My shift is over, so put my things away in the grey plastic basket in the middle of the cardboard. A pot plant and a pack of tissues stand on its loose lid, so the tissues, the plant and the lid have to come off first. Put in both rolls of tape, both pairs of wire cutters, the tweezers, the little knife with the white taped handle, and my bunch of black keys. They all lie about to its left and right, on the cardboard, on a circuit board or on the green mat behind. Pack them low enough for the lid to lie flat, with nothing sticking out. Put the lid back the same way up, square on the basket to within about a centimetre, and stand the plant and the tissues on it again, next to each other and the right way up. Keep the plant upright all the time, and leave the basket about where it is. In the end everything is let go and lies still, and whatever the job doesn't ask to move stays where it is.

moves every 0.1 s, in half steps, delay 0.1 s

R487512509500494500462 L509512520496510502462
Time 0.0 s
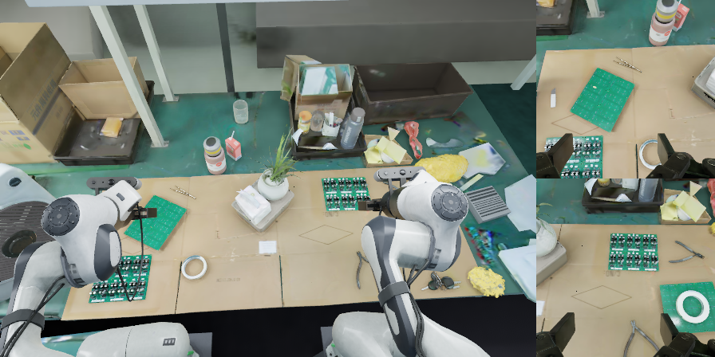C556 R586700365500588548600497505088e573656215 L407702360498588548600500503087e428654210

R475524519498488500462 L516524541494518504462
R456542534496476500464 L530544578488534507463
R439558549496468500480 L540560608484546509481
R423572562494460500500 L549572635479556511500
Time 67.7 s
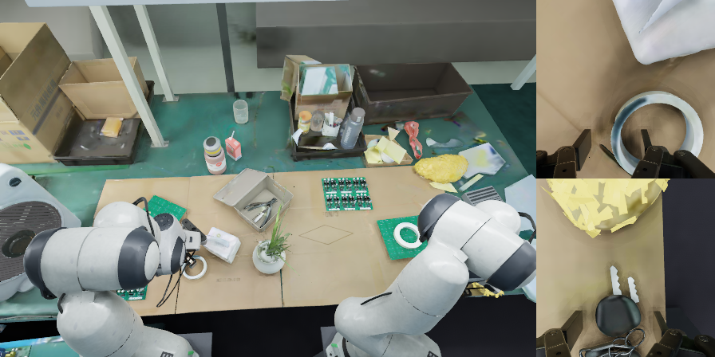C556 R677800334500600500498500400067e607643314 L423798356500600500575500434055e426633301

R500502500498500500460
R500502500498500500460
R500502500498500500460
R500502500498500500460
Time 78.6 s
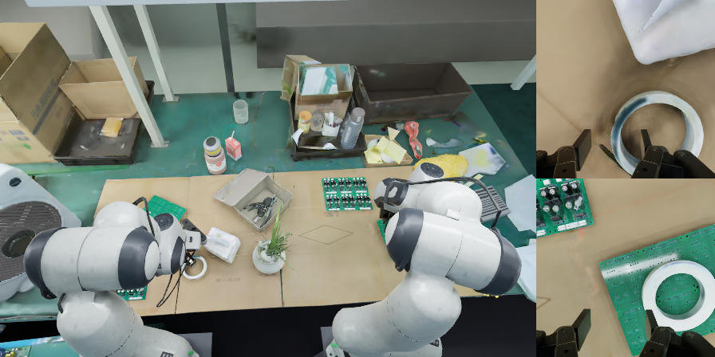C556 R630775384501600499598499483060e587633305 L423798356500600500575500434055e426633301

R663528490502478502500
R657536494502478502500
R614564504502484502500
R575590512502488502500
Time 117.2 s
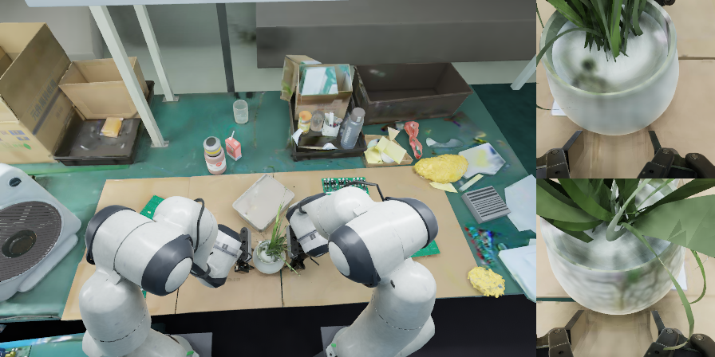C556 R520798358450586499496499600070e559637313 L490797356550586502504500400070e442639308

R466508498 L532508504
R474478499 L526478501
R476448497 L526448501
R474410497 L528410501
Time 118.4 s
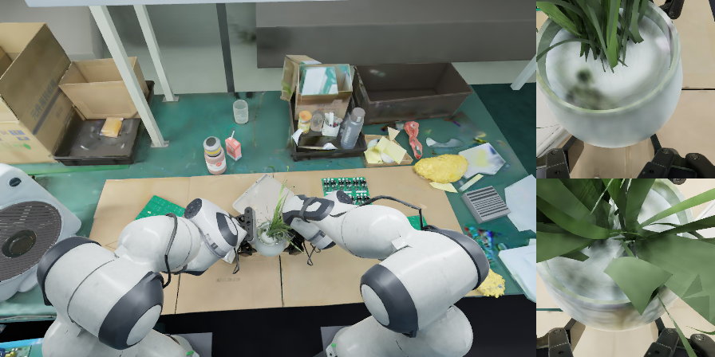C556 R519772367453588501497497600070e569628291 L492770366547588506505503400070e434629287

R478468609492498506500 L538474612492502494500
R480482617490498505500 L540488622490502495500
R480490621490498503500 L539494626490502495500
R482490623490498503500 L539496626490502497500
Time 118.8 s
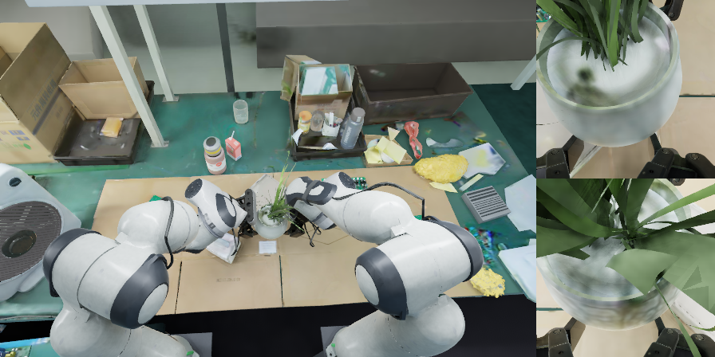C556 R520768383451587502497496600070e568630298 L493767382549587506505504400070e434631294

R480488623490498503500 L539494626492502498500
R480484621490498503500 L539490626492502498500
R480480621490498503500 L540488624492502496500
R480478619490498503500 L540486624492504496500
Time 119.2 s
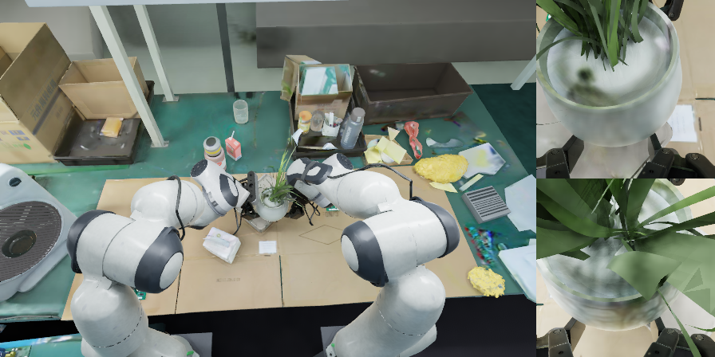C556 R521769402452587502497496600070e565636312 L495768401548587506505504400070e437637308

R480478619490498503500 L538484624492504498500
R480480613490498503500 L538486618492504498500
R480482605492498504500 L538488610492502498500
R480496573492498504500 L534504576492502498500
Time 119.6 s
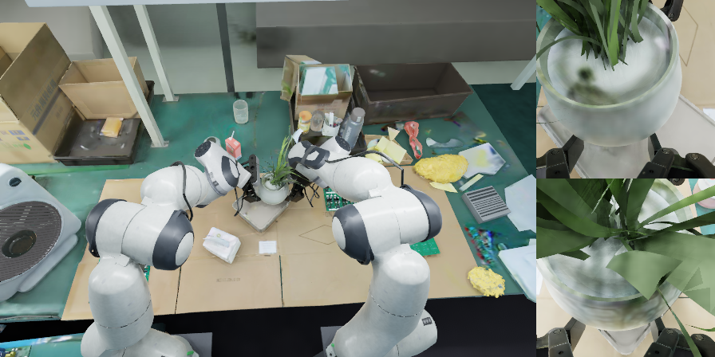C556 R522769420451587502497496600070e564642323 L496768419549587505505503400070e439645319

R480510541492498504500 L530518546492502498500
R479516513490498501500 L525524517492502500500
R478514499490496501500 L522522503492502500500
R478506495492496504500 L520514499494502500500
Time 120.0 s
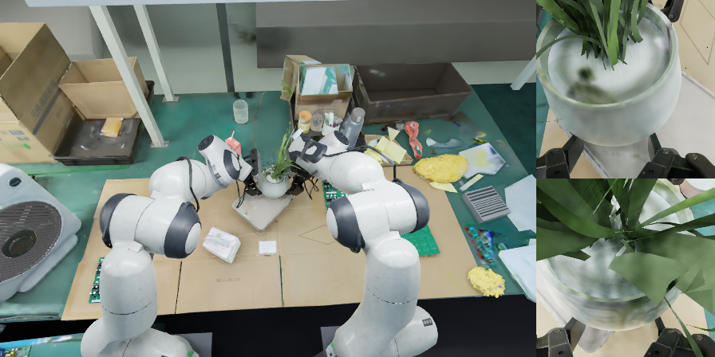C556 R523775428451587501497497600070e563648331 L497773427549587504505502400070e440651326

R480502495494496504500 L518510499
R482492497496498504500 L516500499
R486490495496498504500 L516494499
R504490496496498504500 L496494498
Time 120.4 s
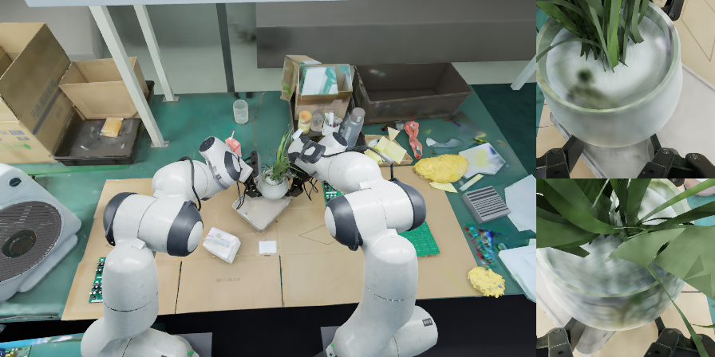C556 R523777428452587500497498600070e563650332 L496776427549587503505501400070e440653328

R522490497496498504500 L478494497
R538490498496498504500 L462494496
R554490497496498504500 L446494495
R550466495496498504500 L450474493
R540440492496498502500 L459454486
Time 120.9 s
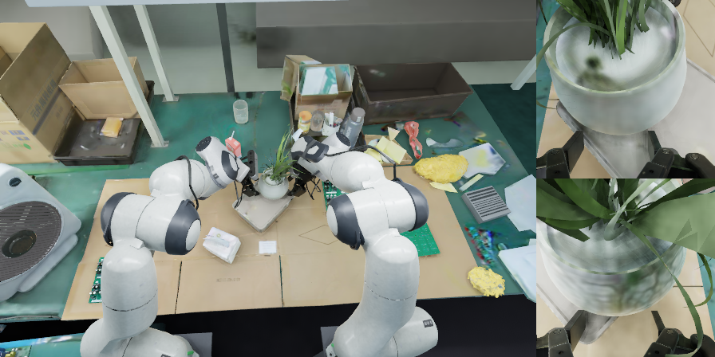C556 R526777429451587500497498600070e564650332 L493776428549587504506502400070e439652328

R531400486 L450442461496510500480
R529366479 L433434438496516500480
R525352451494502498480 L401444407496522502481
R522352425492506498480 L376456383494524504500
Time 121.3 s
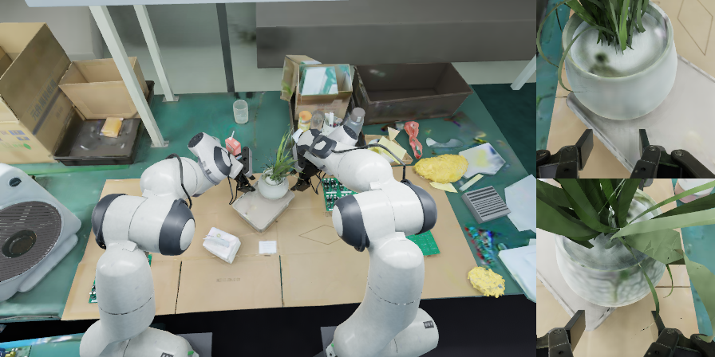C556 R528766430449586501496497600070e567646328 L488770427551586503502502400051e435649325

R504402378492512496481 L363466367494526506500
R488454339490518495500 L361470359494528506500
R470506314492522494500 L363470357496528506500
R456534309494524494500 L367470357496528506500
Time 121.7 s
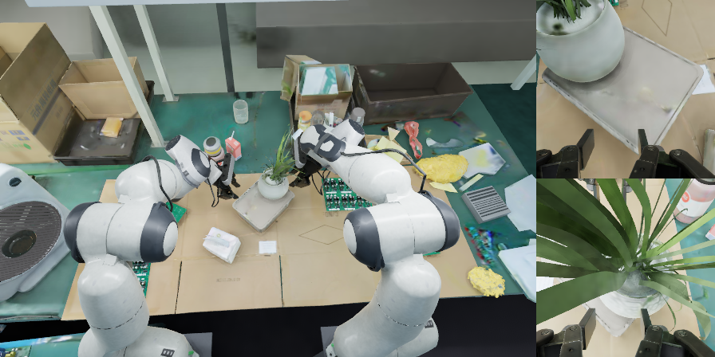C556 R526752419448585503501498600050e568637315 L471766414552585497490502400050e429642317

R444546315496526496500 L369470357496528506500
R437546324496526496500 L371470357496530506500
R428542340496526496500 L373478359496528506500
R420538354496526496500 L377486361496528506500
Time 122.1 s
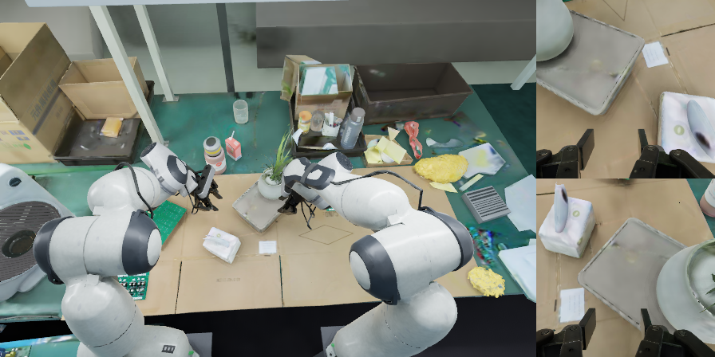C556 R514761395449586507513499599050e567631301 L454763399551586490477503403050e424636307

R409536369498526498500 L398512377496524506500
R400536381498526498500 L420534390494520504500
R393538392498526498500 L448560413494516504500
R389540402498526498500 L466576430494512506500
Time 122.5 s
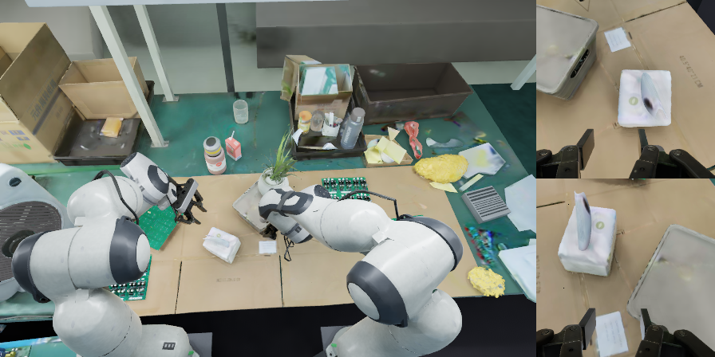C556 R497768376451586513525499597050e562630296 L440766385549586486467503406050e421633302

R402556423498522498500 L479590451496508506500
R415572443498516498500 L488600465496504506500
R441592477498510500500 L497602476
R460606506498506500500 L505602480
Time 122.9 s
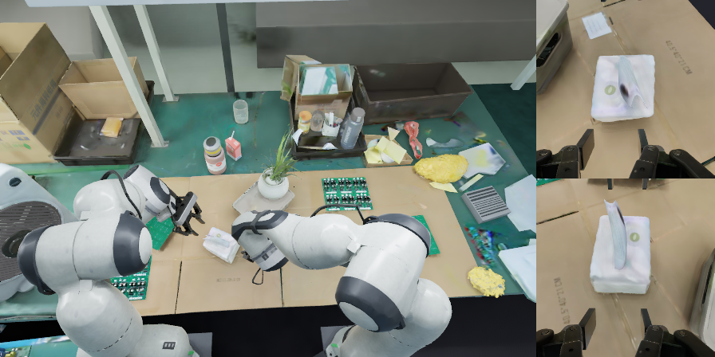C556 R482775360453586518535499594050e554633297 L438778380547587483464501407050e421635307

R477606527 L505586484
R488600537 L505572486
R490576536 L503548490
R487550527 L500532496e483516523
